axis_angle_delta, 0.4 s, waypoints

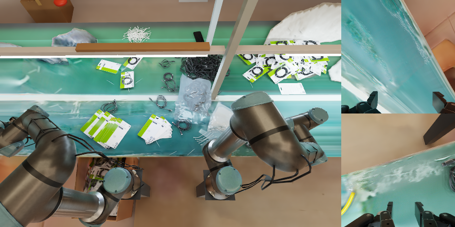R 254 -642 81, 0 0 -100, 29 96 0, 39. L 239 848 242, 29 41 -86, -82 57 0, 88. Camera -97 -4 1089, 46 2 -89, 1 -100 -1

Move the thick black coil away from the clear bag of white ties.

right position: -0.4 12.3 -1.0; rotation: 0.00 0.00 1.00 17.2; gripper: 3.9
left position: 0.0 0.0 0.0
